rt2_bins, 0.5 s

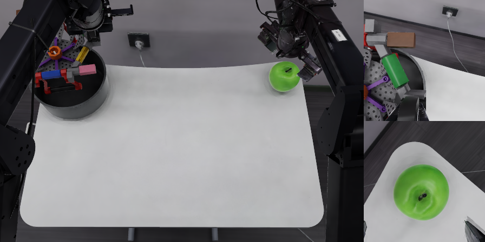R 518 -287 119, 17 -21 -96, -77 -64 0, 87. L 523 170 245, 47 17 -87, 20 -98 -8, 12. Camera 19 -13 841, 42 -2 -91, 0 -100 2

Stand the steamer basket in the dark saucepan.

0 131 126 125 135 130 120 0 128 128 128 128 128 128 255
